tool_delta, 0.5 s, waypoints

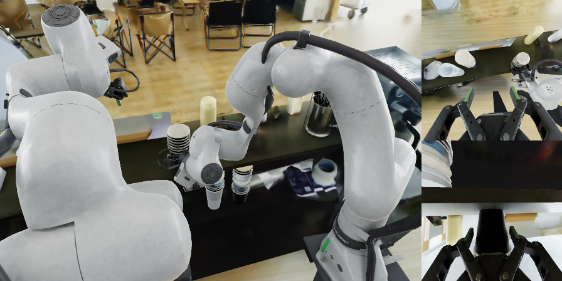R -114 835 953, -36 47 80, -91 0 -41, 91. L -301 491 768, -8 88 48, 99 0 17, 91. Camera 1209, 1 63 78, 100 -1 0

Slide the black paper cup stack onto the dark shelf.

R499500500500500500444 L500500500500500500501
